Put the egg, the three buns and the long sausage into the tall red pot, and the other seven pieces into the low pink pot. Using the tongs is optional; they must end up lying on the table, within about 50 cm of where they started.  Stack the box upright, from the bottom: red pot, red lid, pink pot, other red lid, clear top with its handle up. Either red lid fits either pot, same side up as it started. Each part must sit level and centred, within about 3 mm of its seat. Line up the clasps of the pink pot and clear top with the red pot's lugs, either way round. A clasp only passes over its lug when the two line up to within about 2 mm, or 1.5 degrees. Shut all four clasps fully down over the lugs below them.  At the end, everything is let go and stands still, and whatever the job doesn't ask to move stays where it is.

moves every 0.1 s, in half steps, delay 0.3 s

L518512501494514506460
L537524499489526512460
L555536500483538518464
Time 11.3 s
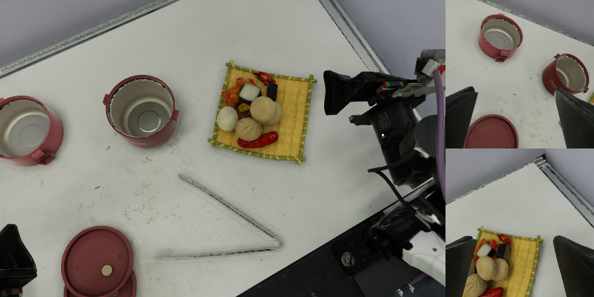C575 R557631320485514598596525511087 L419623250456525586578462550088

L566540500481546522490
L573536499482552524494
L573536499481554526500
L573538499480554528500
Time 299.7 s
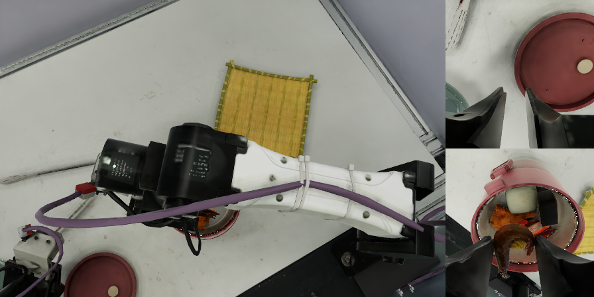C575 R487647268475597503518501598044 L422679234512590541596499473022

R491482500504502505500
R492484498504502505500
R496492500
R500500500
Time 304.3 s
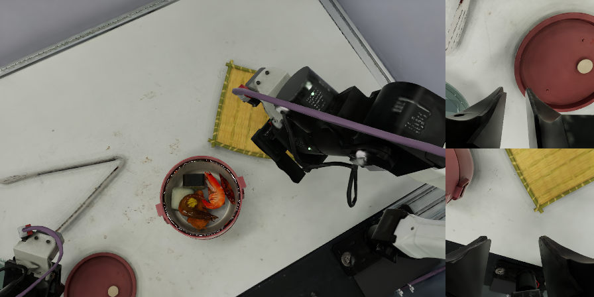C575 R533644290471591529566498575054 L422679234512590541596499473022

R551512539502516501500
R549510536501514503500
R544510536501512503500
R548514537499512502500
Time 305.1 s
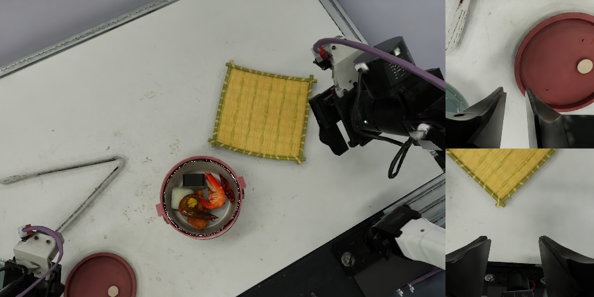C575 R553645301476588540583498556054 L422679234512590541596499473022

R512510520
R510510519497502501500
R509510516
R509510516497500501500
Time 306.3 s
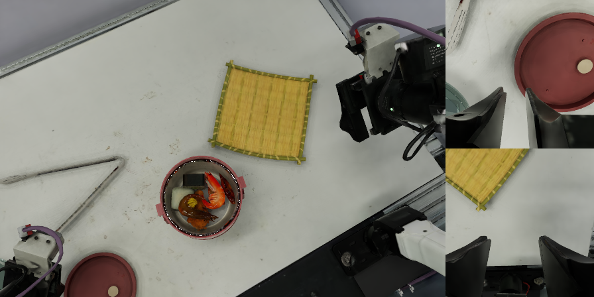C575 R562645306478587544588498548054 L422679234512590541596499473022

R493510508
R496510507
R497508505
R499504502
hold
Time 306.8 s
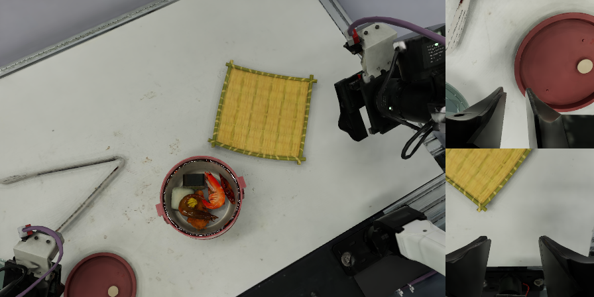C575 R561646306477587544587498549054 L422679234512590541596499473022

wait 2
L502520505497502501500
L505542512495502502500
L505556516493502501500
L506566515492500502500
L499554511495498504500
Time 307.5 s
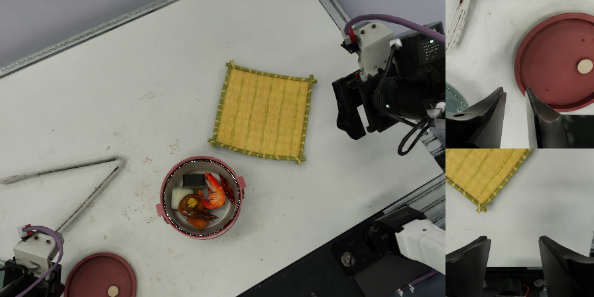C575 R561646307477587543587499549054 L422679234512590541596499472022

L493544510499496506500
L492536507502496505500
L493536505
L496528503
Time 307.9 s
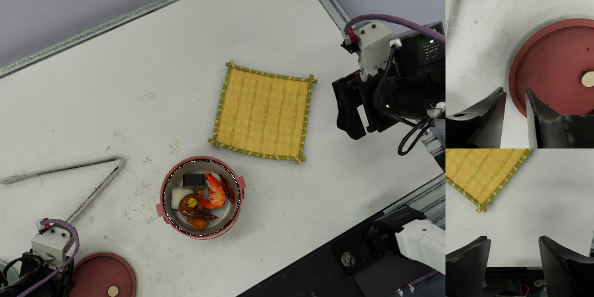C575 R561646307477587543587499549054 L424688235514592537595497470022

L496520503
L496512503
L497510501
L499512497
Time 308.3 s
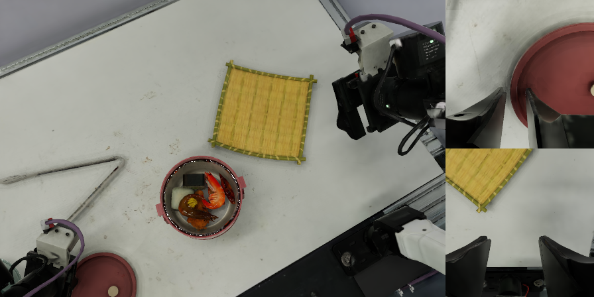C575 R561646307477587543587499549054 L423692236513592538596498471022

L500512496
L500510496
L499504497
L500500500499500502478
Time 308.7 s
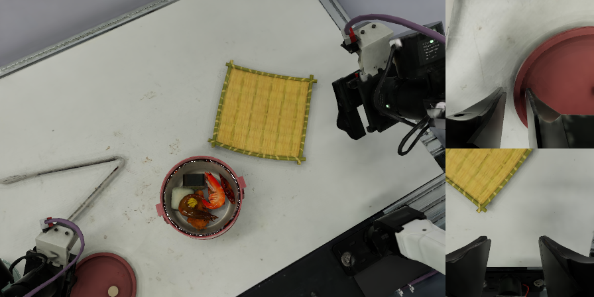C575 R561646307477587543587499549054 L423692237512591539596499471022

L500500500500500500478
L500500500498500499487
L501500498498500499492
L501500498498500499492
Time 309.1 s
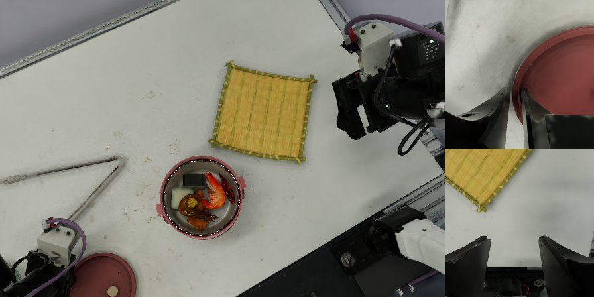C575 R561646307477587543587499549054 L423693236512592538596499472010

L500500500500500500492
L500474500
L498448499
L500420500
L501396503
L512370511
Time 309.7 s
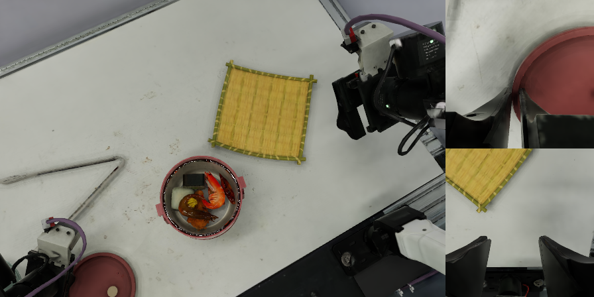C575 R561646307477587543587499549054 L423693236512592537596499472008

L526358512501498498493
L539348512
L544346508497494496493
L548348503496492495493
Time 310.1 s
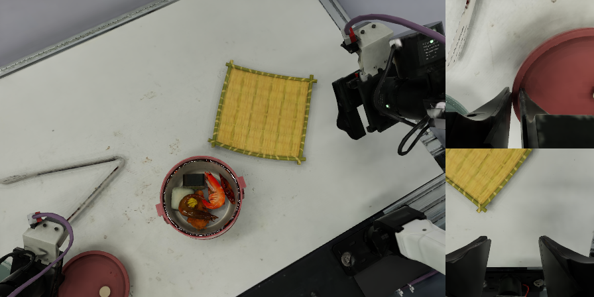C575 R561646307477587543587499549054 L422679238511592538596501472008

L552350501496490495493
L568372512497486494493
L584396525495484493493
L592444532491484491493
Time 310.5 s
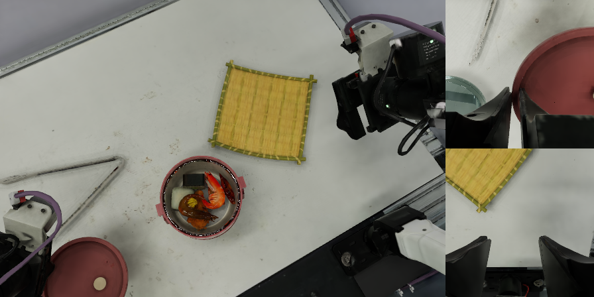C575 R561646307477587543587499549054 L427657245510591541596503471008

L586474535492480493493
L574488536496478495493
L546488528499480497493
L544480540505480498493
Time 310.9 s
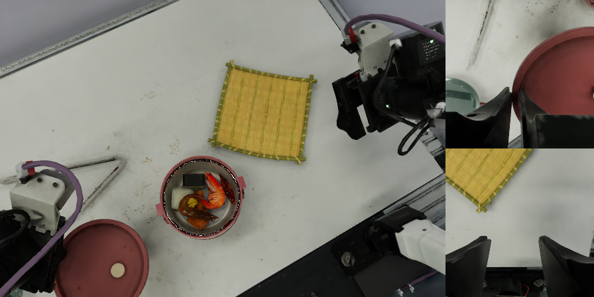C575 R561646307477587543587499549054 L440642251511591541596501472008

L546476550509480500493
L560474562513482500493
L550476555513486500493
L547480555514484499493
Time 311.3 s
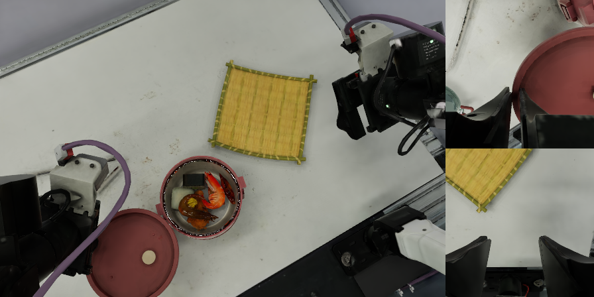C575 R561646307477587543587499549054 L450644255510593536597498478008

L543480555514484499493
L545480559516484500493
L546480557516488500493
L533478548516490500493
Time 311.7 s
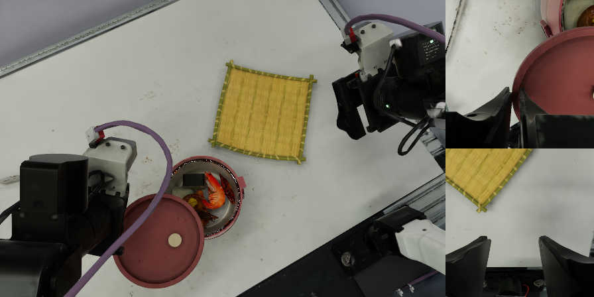C575 R561646307477587543587499549054 L459644260508593536598499481008

L524476543516490500493
L517476539514490499493
L518476537514492499493
L518478535514494499493
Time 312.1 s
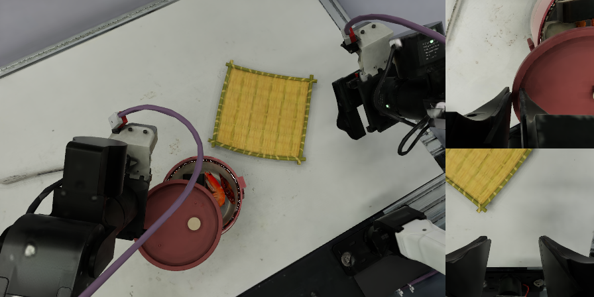C575 R561646307477587543587499549054 L466646265506593536599500484008

L516478534514494499493
L514476533515494497493
L514476533515494497493
L512474532515496497493
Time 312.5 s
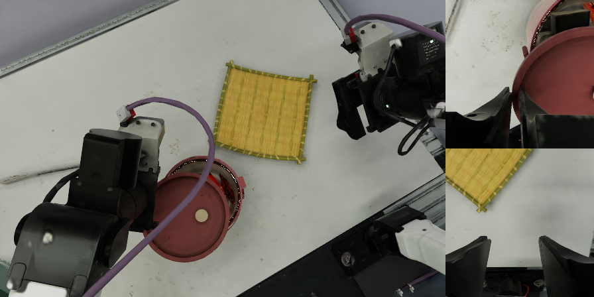C575 R561646307477587543587499549054 L469647268505593537599500487008

L510474528514496499493
L506472526514496499493
L501472523514496499493
L500472521514498499493
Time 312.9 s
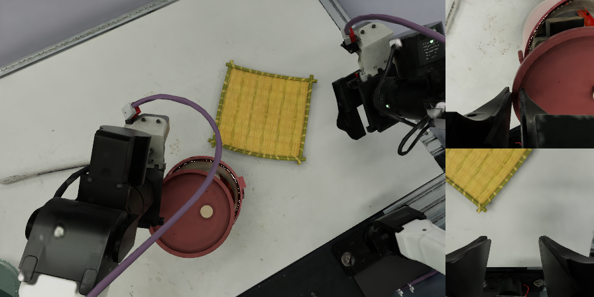C575 R561646307477587543587499549054 L471647269505593537599500488007

L500472521514498499493
L500472521514498499493
L501474519513498498493
L501478514510500499493
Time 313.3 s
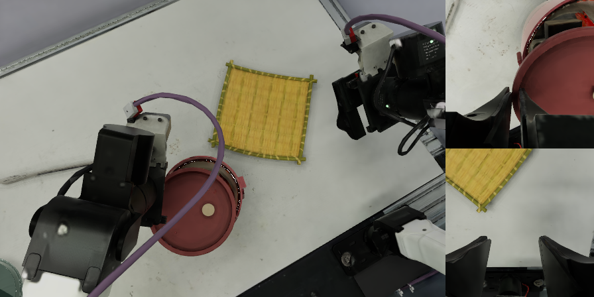C575 R561646307477587543587499549054 L472647270504593538599500489007

L499486506
L497494501
L498498499
L497498496
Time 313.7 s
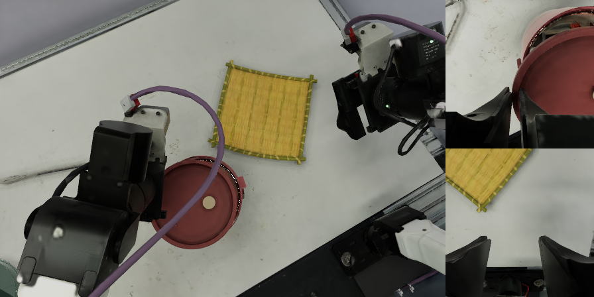C575 R561646307477588543587499549054 L472644273505590542599500489007

L497498496
L497498496
hold
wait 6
L501504498
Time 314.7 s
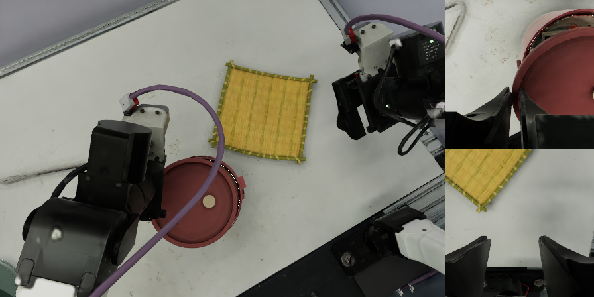C575 R561646307477588543587499549054 L472644273505590543599500489007

L501504498
L501504498
L498504499
L505516503491500500493
L510526507484500500493
L517538511478502499493
L519546515473502499493
L517548511476502498493
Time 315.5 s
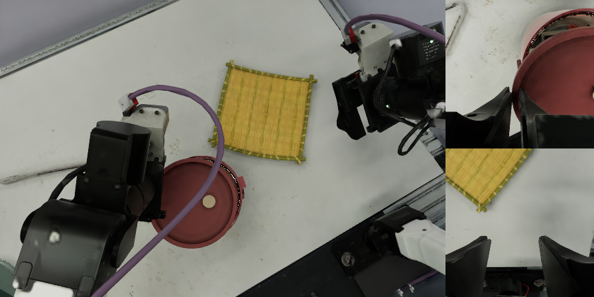C575 R561646307477588543587499549054 L472643273505590544599500489007

L515542506481500497493
L513526500487500495493
L512514500491500495493
L512512502491500495493
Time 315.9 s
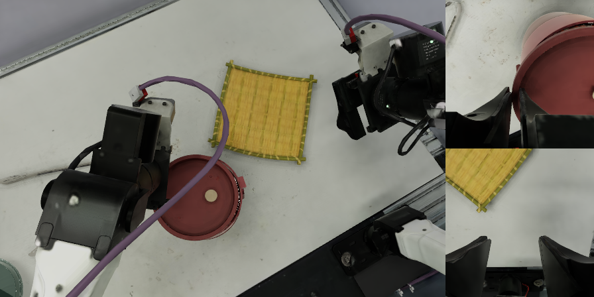C575 R561646307477588543587499549054 L473649276504593536599500489007

L512512507491500495493
L512510511491500495493
L511512513490500497493
L509512509490500497493
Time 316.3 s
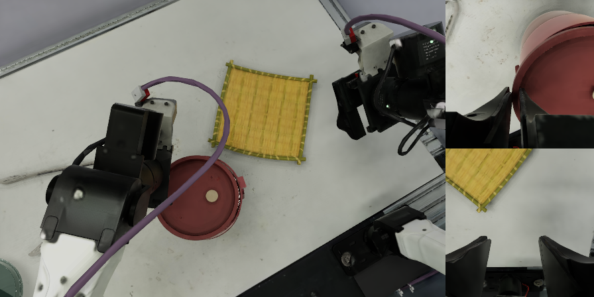C575 R561646307477588543587499549054 L473650276504594535599500489007

L507512508490500497493
L506514501490500497493
L507514499492500498493
L509518496496500495493
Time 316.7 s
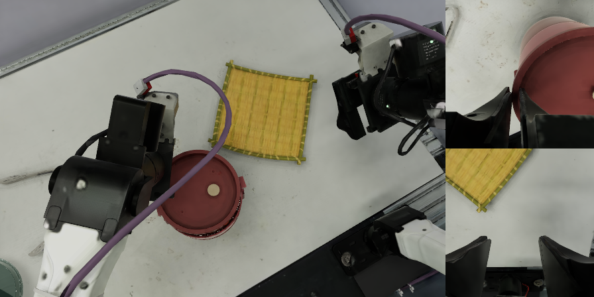C575 R561646307477588543587499549054 L474649278504594535599500489007

L510522494500502496493
L509524491505500496493
L507522488507500495493
L505522487507500495493
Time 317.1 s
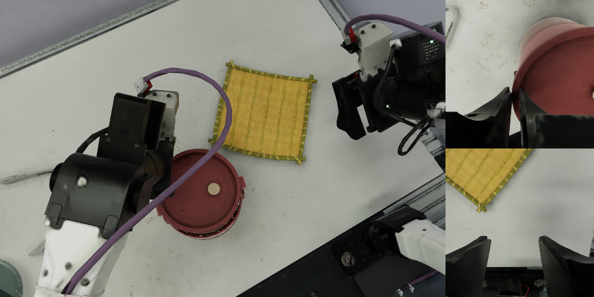C575 R561646307477588543587499549054 L474650279504594535599500489007

L505524487506500497493
L506524489
L506526489
L506526489491500500493
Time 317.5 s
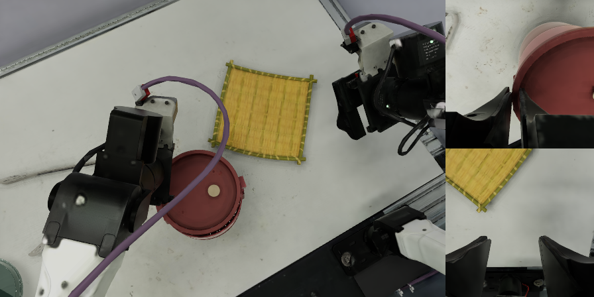C575 R561646307477588543587499549054 L474651278506591542599499489007

L506526489491500500493
L506526489491500500493
L506526489491500500493
L506526489491500500493
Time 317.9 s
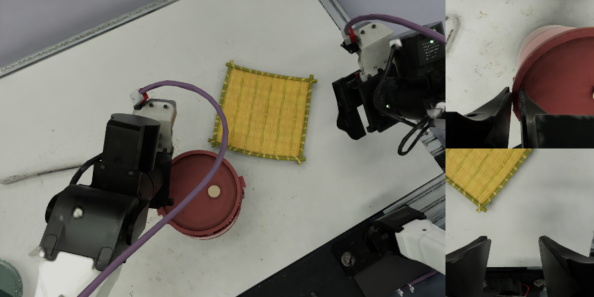C575 R561646307477588543587499549054 L474651278507589545599498488007

L503524490491500500493
L503522490491500500493
L500514496493498501493
L501510498
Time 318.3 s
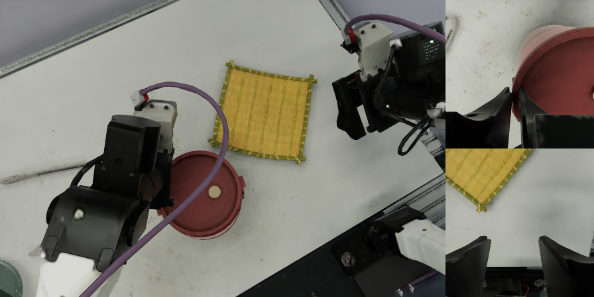C575 R561646307477588543587499549054 L474651278507589544599498488007

L500508500
L501506498
L501506498
L501504498
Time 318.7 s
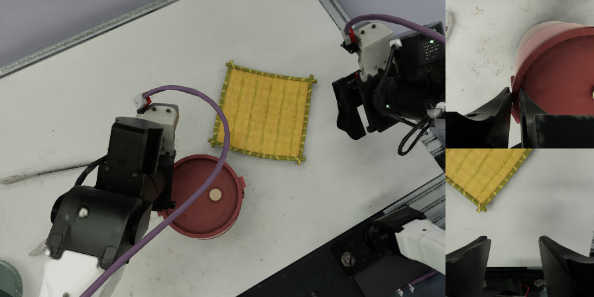C575 R561646307477588543587499549054 L474653277507590543599498488007

hold
L501504498496500500514
L501502498496500500513
L501502498497500501512
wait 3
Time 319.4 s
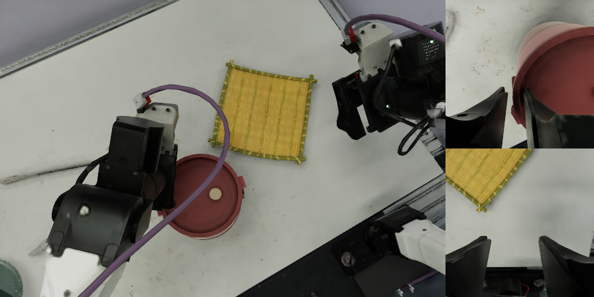C575 R561646307477588543587499549054 L474653277506590542599498489019

L501472498
L501444498
L501412498
L499384502
L473410483506496497500
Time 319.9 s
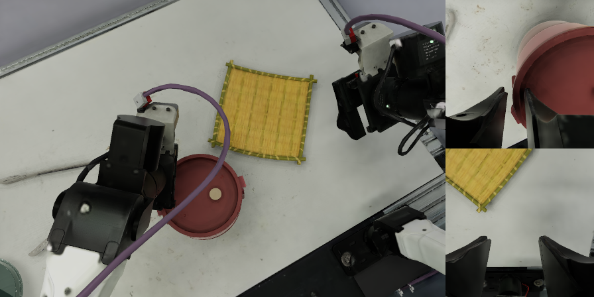C575 R561646307477588543587499549054 L474653277506591540599499489019

L445452463503490499500
L426492448497488501500
L411496447502484501500
L411486454512484500500
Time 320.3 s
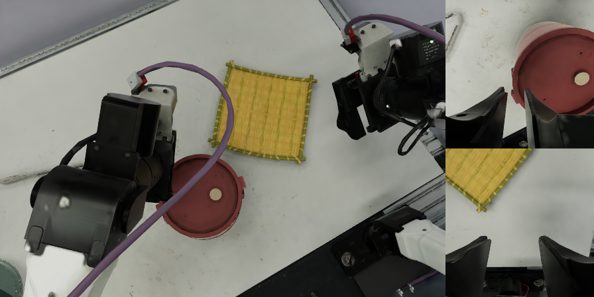C575 R561646307477588543587499549054 L474641277506591540599498489019

L414482458516488500500
L439476478521494500500
L439480487522494501500
L437488486522494501500
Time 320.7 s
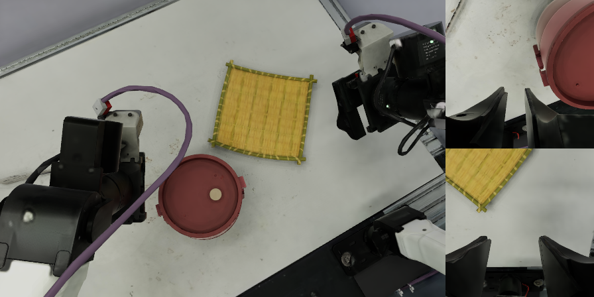C575 R561646307477588543587499549054 L462647267502595531600498500019

L421496478520492502500
L432488486520494502500
L433484489521496503500
L434488487521496503500
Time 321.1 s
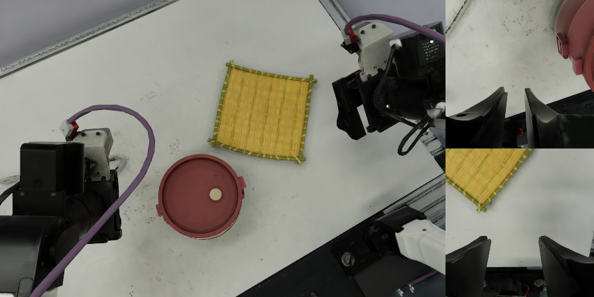C575 R561646307477588543587499549054 L453649261500595530600498507019

L424498477519494503500
L433492484520494504500
L434490487521496507500
L432492486521498507500
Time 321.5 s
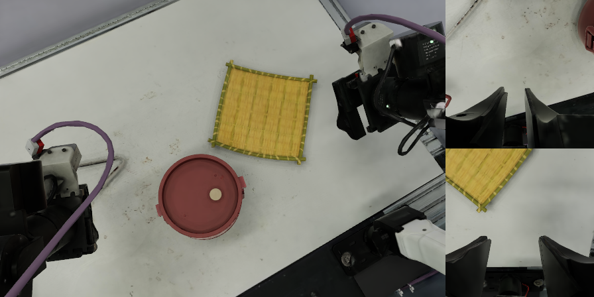C575 R561646307477588543587499549054 L443652255499596529599497514019

L421498478519496506500
L432494483519496508500
L432494483518496510500
L432496483518498510500
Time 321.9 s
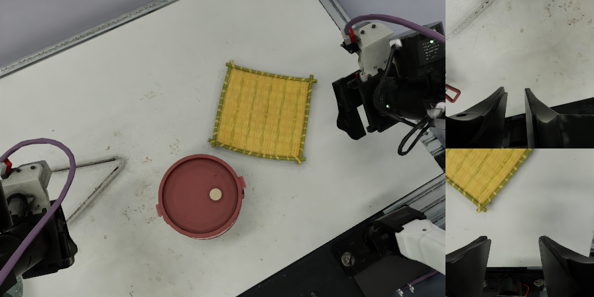C575 R561646307477588543587499549054 L433654249497596529598496521019

L419500477518496510500
L430496482518496510500
L430496482517498511500
L429498484517498511500
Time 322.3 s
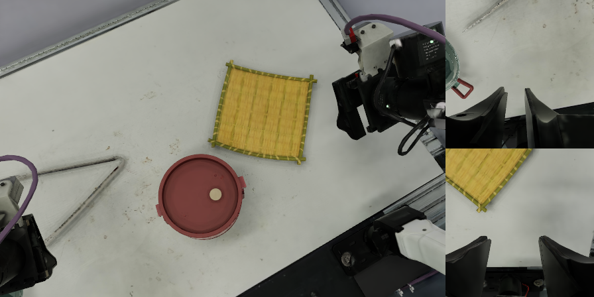C575 R561646307477588543587499549054 L424657244496596528596496528019

L418502476517496511500
L428500481514496512500
L428502481514498512500
L425506482512498511500
